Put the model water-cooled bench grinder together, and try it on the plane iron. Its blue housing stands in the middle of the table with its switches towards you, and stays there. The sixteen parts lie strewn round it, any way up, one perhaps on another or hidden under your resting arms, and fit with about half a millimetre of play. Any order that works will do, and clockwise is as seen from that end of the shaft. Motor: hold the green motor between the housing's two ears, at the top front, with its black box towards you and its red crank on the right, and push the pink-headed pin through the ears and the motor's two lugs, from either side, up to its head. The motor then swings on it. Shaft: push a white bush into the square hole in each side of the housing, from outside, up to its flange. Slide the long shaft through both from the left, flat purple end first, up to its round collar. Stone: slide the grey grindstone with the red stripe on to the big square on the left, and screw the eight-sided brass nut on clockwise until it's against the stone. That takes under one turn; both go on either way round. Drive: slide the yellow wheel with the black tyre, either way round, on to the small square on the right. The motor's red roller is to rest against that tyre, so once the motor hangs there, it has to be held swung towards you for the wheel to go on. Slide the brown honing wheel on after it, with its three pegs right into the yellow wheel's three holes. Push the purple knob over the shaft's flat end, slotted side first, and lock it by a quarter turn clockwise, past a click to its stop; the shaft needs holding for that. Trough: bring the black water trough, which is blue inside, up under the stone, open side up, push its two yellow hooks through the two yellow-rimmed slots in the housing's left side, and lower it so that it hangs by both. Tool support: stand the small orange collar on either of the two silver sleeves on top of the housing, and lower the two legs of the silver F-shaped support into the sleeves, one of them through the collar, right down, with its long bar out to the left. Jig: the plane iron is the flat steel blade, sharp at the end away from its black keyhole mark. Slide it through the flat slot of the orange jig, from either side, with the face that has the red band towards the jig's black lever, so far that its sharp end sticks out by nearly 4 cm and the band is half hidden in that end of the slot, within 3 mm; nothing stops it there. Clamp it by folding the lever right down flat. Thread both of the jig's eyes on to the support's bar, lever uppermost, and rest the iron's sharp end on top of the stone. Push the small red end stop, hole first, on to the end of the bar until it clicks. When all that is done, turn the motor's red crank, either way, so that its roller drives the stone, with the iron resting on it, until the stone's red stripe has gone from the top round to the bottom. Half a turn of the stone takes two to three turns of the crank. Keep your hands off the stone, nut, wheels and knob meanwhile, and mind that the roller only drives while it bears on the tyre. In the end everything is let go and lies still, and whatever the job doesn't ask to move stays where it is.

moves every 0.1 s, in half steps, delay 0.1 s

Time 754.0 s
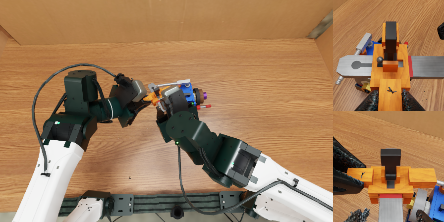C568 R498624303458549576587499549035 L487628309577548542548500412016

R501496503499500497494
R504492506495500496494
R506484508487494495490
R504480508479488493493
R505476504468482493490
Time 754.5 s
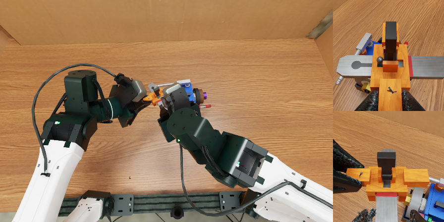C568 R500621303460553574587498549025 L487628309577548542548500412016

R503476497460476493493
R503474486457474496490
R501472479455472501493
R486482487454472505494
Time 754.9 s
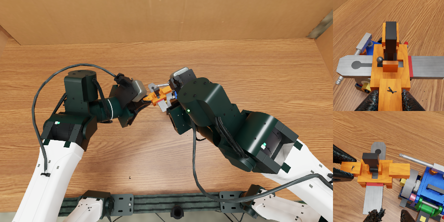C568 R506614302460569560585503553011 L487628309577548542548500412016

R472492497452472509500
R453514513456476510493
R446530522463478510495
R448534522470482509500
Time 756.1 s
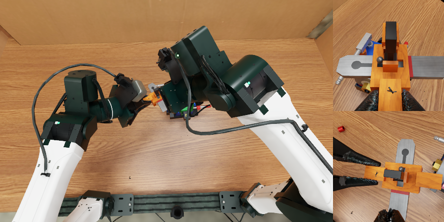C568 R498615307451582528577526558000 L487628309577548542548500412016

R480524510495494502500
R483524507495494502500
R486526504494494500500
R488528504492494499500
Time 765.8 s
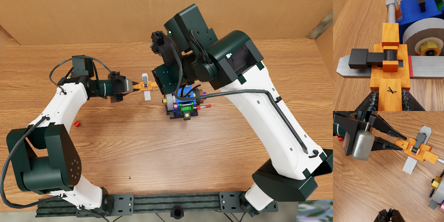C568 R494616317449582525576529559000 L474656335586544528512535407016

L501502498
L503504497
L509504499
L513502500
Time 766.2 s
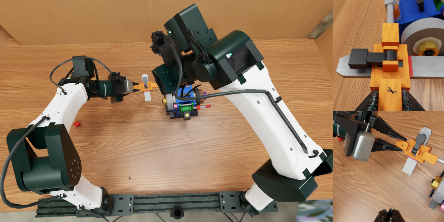C568 R494616317449582525576529559000 L474657335586544528512534407016

L509498503
L503498503
L499496504
L498494506
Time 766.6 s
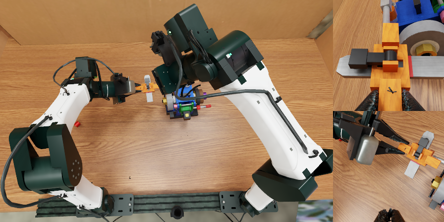C568 R494616317449582525576529559000 L476657334586544526512533406016

L498494506
L498494506
L497496503
L497496501
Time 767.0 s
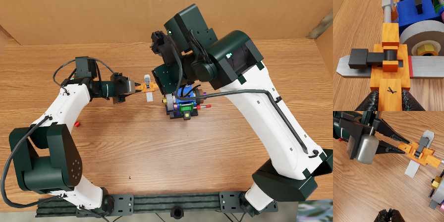C568 R494616317449582525576529559000 L476657335586543527512534407016

L497496501
L497496501
hold
L500496500
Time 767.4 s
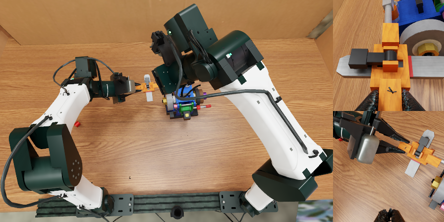C568 R494616317449582525576529559000 L476657335586544527512534407016

L500496500
L500496500
L500494500
L500494500
L490494499500498500490
L484494499
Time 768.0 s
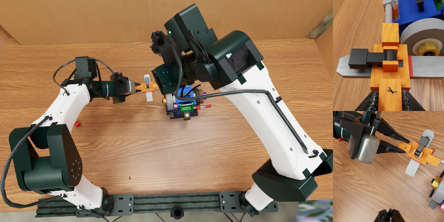C568 R494616317449582525576529559000 L476658335586544527512534407016

L479494499502498501490
L481496500
L490494503
L501494503
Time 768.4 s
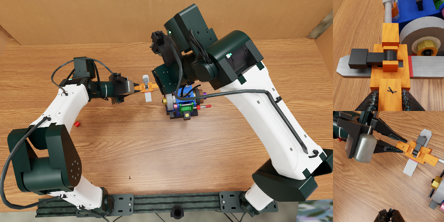C568 R494616317449582525576529559000 L475658334585544528513534407016

L504494501
L508496501
L511500499
L509500499
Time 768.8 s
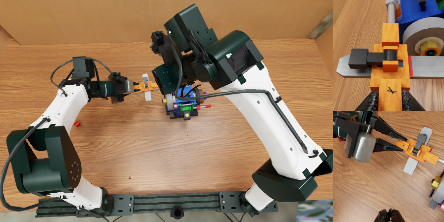C568 R494616317449582525576529559000 L475657335585544529513536408016

L505500498
hold
hold
L492500499
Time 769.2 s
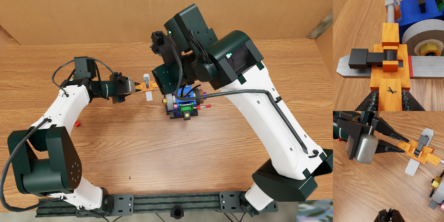C568 R494616317449582525576529559000 L475657335585544529513535407016

L484502499
L479502499
L482500502
L491496508
L502496507
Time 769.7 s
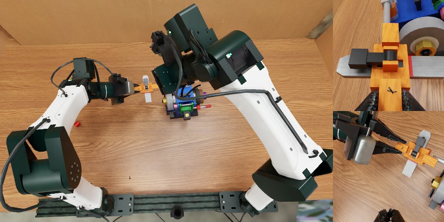C568 R494616317449582525576529559000 L475657334585545528513534407016

L504496506503502497490
L506496506
L509498505
L509498503
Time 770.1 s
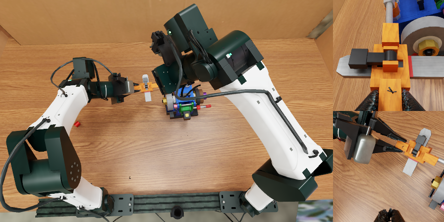C568 R494616317449582525576529559000 L474657335585544529513536407016

L508500501
L504502499
hold
hold
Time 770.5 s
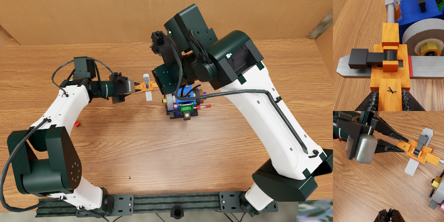C568 R494616317449582525576529559000 L475657335585544529513536407016

L506502500
L509502499
L511502499
L509502499496502499490
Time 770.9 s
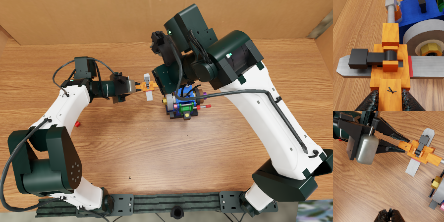C568 R494616317449582525576529559000 L476657335585544529513536408016

L509502499
L508502501
L510502501
L512504502
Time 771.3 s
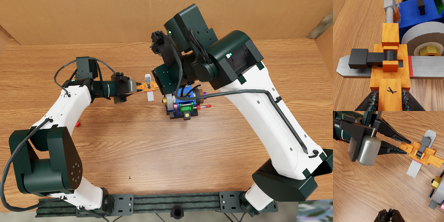C568 R494616317449582525576529559000 L477657335585544528513535407016

L510504501
L506504500
L505504498
L503504499
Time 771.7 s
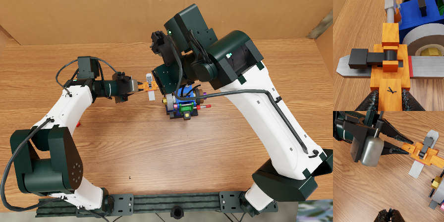C568 R494616317449582525576529559000 L478657335585544529513535407016

L503504497
L504504499
L503504499
L503504499
L503504499
L503504499
L503504499
L503504499
L503502499
L509502499
L515502501
L519502500
L519502500
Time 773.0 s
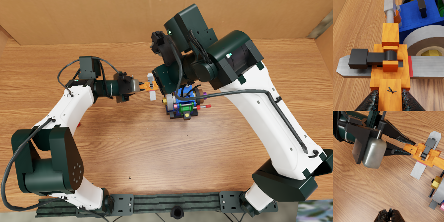C568 R494616317449582525576529559000 L479657336585544528512536408016

L519502500494498498490
L517502500494498498490
L517500500494498498490
L517500500
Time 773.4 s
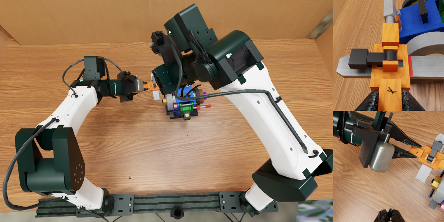C568 R494616317449582525576529559000 L482657336585544528512536407016

L515500499
L513500498
L511500498
L511500499
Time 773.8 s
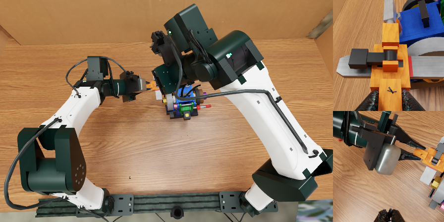C568 R494616317449582525576529559000 L485657336585544528513535407016

L511498499
L511500499
L511500498
L511500498
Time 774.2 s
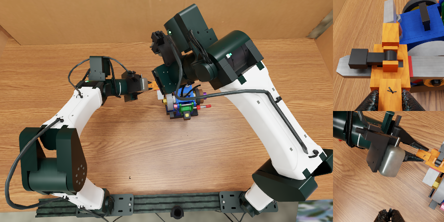C568 R494616317449582525576529559000 L486657337585544528513535407016

L511500498
L515498499
L513498498
L513500498
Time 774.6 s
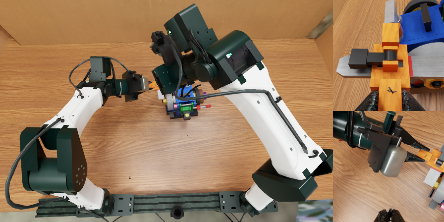C568 R494616317449582525576529559000 L486657337585544528514534407016

L513498498
L513500498
L513498498
L513498498
L513498498
L511498498
L513498498
L513498498
L513498498
L511498498
L513498498
L507498498501502498509
L502498501
hold
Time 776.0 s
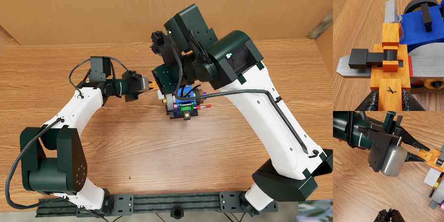C568 R494616317449582525576529559000 L486657337585543529514533407016

hold
L507498498
L514498496
L516498497
L518498496
L518498496
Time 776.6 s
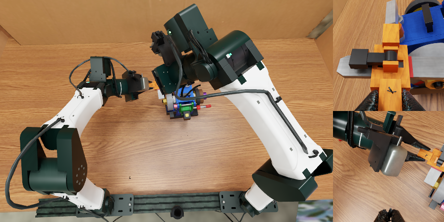C568 R494616317449582525576529559000 L487657337586543529514534407016

L518498496
L504500499
L505498498499500497500
hold
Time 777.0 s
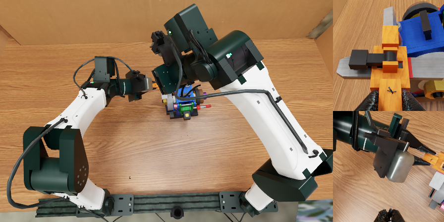C568 R494616317449582525576529559000 L490657337586543528513535407016

hold
hold
hold
hold
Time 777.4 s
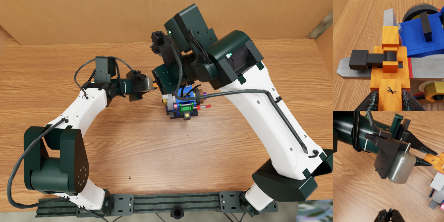C568 R494616317449582525576529559000 L490657337586542528513535407016

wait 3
L504500499
L511500499
L516500501
L523500501
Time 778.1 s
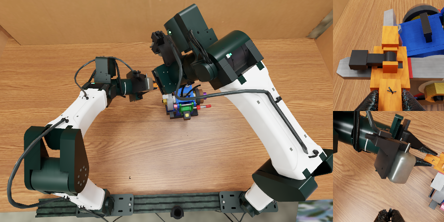C568 R494616317449582525576529559000 L491657337587542528513535407016

L523500501
L521500501
L518500502
L518500502
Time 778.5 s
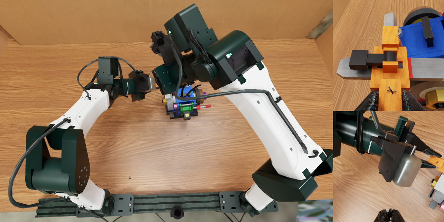C568 R494616317449582525576529559000 L493657337586542528514534407016

L517502500506502502500
L513502498514502503500
L510502495518500504500
L506502494521500505500
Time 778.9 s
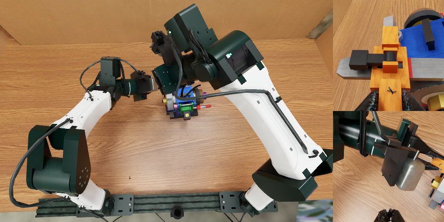C568 R494616317449582525576529559000 L494657337587540529513538409016

L504502493523498508500
L504502493523498508500
L504502493523500508500
L504502493523500508500
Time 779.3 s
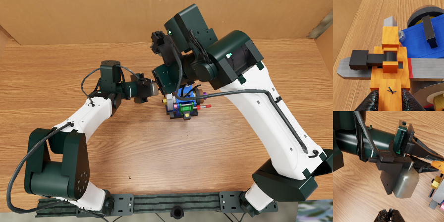C568 R494616317449582525576529559000 L494657337586537535513550414016

L504502493516500508500
L504500495509500505500
L506500496504500506500
L506500496
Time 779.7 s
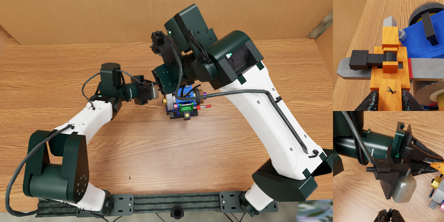C568 R494616317449582525576529559000 L494657337586536537512556418016

L506500496
L506500496
L503500497
L503500497
L503500497
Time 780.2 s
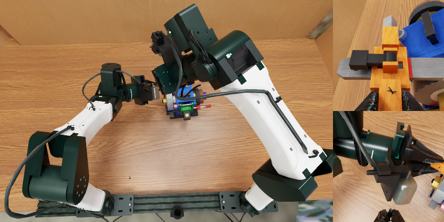C568 R494616317449582525576529559000 L495657337585537538512557419016

hold
hold
hold
hold
L503500499499500497514
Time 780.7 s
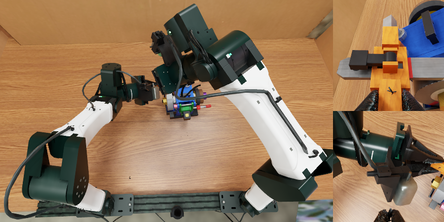C568 R494616317449582525576529559000 L495657337585537538511558419016

L503500499499500497513
L499498502499500497506
L493496508
L493496508
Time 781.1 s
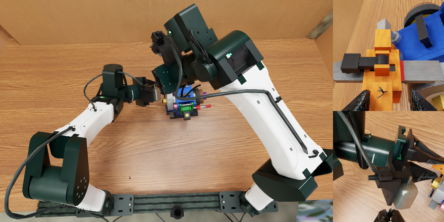C568 R494616317449582525576529559000 L496658335585537537510557418029

L494496506
L482490504500496500500
L468484500
L460478493
L455476491
L458480494508498503500
L466490501508496503500
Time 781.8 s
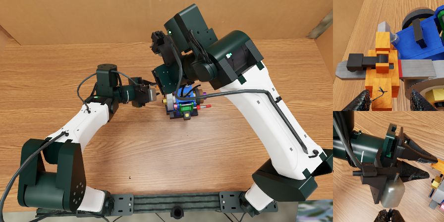C568 R494616317449582525576529559000 L492655332586536535511554417029

L468494506507494504500
L466498507506492506500
L463496509506490506500
L463494509506490506500
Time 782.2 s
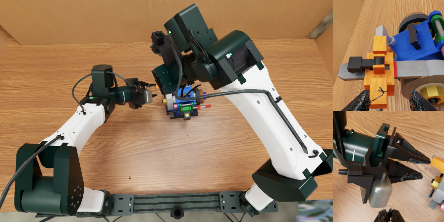C568 R494616317449582525576529559000 L490653330588535533510555417029

L463496509506490508500
L463498509506490508500
L468498512506490508500
L471500516506490508500
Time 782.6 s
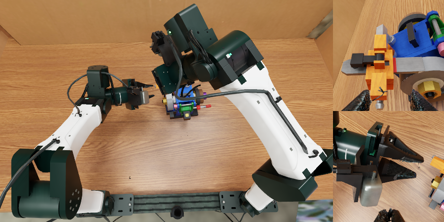C568 R494616317449582525576529559000 L488652329588535533510555417029

L475502517506490508500
L477500517506490508500
L477500517506490508500
L476500519506490508500
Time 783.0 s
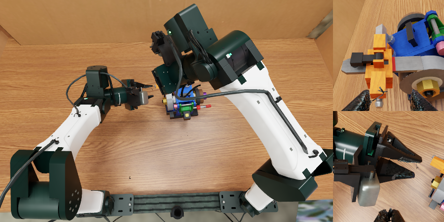C568 R494616317449582525576529559000 L487652329588535533510555417029

L479500518506490506500
L487500514504492506500
L492498510503496503500
L496498507
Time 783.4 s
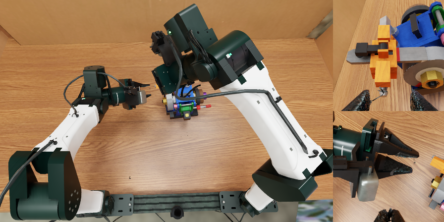C568 R494616317449582525576529559000 L485653330586536536511556418029

L498496506
L501496504
L501496504
L501496504
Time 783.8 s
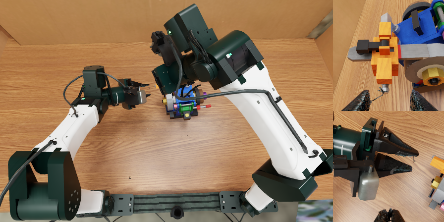C568 R494616317449582525576529559000 L485653331585537537511556418029

L501496504
L501496503
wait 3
L489506501499498502500
L478510501497496501500
L454520499492490504500
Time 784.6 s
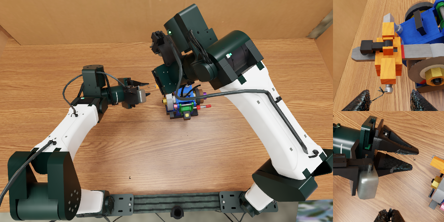C568 R494616317449582525576529559000 L484652331585537538511557419029

L434530494486486504500
L447526494490490503500
L444526489490490503505
L441532482487488502505
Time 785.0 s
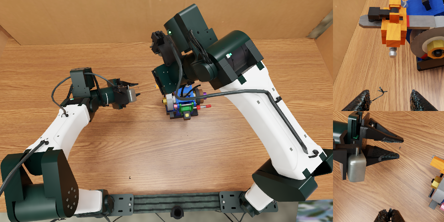C568 R494616317449582525576529559000 L474655332581540543517554417030

L426536481484486503500
L451530481489492502500
L455528478491492501500
L446532473487490500500
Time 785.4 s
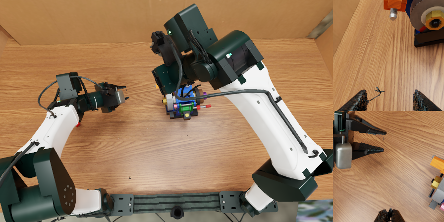C568 R494616317449582525576529559000 L463658330576544547523549416033

L429538465482486498500
L455532472488492498500
L458530469491492497500
L453534458485490495500
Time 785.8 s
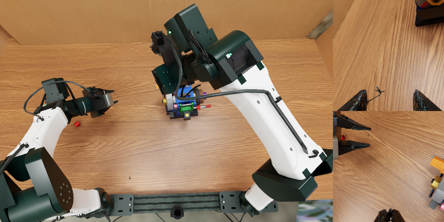C568 R494616317449582525576529559000 L452661328572547551530545416033

L440538448480484491500
L464532458486492493500
L466534459486492491506
L459540454483488488506
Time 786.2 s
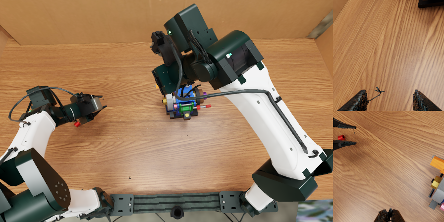C568 R494616317449582525576529559000 L441663323567550555538540417035

L445542451482484485500
L443548455481484483500
L443548462482484483500
L441544469484484484500
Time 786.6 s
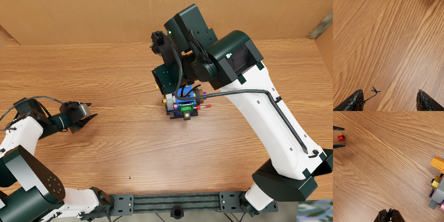C568 R494616317449582525576529559000 L430668316563552557549530418038

L438540477486482485500
L436542478489482483500
L436546476488482481500
L462534481490488486500
